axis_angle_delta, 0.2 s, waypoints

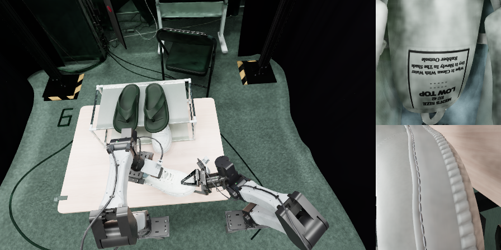R 138 31 120, -3 95 -30, -9 -30 -95, 97. L 202 200 144, -3 -22 -98, -95 32 -4, 83. Camera -89 42 995, 51 -3 -86, -8 -100 -1

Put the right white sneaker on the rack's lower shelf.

right position: 0.4 0.6 0.5; rotation: 0.58 -0.80 -0.17 2.7; gripper: 9.8
left gripper: 5.7
